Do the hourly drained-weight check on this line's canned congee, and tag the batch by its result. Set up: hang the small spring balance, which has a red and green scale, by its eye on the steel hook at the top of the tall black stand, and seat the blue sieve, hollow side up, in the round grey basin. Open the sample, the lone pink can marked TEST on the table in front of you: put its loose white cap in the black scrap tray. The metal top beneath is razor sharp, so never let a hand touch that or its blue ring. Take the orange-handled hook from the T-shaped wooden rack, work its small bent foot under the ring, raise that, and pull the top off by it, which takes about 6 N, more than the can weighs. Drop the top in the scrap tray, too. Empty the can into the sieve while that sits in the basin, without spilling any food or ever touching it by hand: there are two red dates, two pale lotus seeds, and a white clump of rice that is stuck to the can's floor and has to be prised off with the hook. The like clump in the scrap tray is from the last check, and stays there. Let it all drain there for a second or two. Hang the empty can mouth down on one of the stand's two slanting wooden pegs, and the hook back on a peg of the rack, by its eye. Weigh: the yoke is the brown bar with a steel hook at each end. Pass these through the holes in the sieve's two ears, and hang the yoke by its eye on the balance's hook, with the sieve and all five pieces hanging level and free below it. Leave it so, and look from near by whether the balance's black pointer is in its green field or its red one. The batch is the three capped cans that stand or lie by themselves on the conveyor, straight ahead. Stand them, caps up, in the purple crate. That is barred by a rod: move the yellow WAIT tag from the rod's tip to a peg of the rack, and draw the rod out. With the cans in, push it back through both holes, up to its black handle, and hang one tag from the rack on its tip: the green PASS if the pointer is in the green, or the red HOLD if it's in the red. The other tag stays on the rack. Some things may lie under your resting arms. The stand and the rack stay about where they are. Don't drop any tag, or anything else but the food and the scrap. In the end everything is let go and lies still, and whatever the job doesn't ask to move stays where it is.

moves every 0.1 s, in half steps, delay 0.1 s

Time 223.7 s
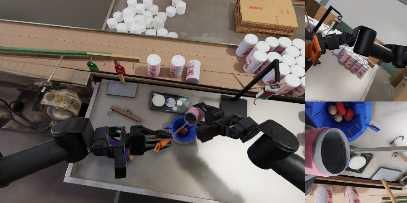C564 R546670317451569553487434574063e623613220 L515638280599512504493578438018e385613243

hold
R508502507509500492490 L485486485
R515502513515500483490 L470474474
R519508512518500478490 L464478483494492501490
R519508512523500473490 L465488499488486501490
R519510512523500473490 L469504527480474500490
R514510509521498475490 L474514551473464500490
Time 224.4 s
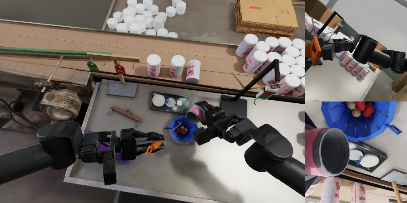C564 R551670321464567565474426562063e622613220 L508634279599512511499574433018e380605240

R512506508521500475490 L474520559469460498490
R507506503519500475490 L473522563467456499490
R497504497516500478490 L473524565467454499490
R494504491514500481490 L473520563467456499490
R492502490517500482490 L473518565467456499490
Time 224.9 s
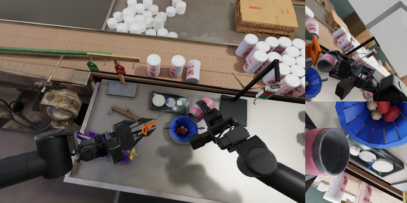C564 R553669323480558579455423545063e620616220 L500641298585521548534549420018e379603239

R494504489516500480490 L475516567469456496490
R492506490514500481490 L477514566471456496490
R492504490514500481490 L476512569469456498490
R494504489514500481490 L478510570469456496490
R494504489514500481490 L477506572471454496490e541566520
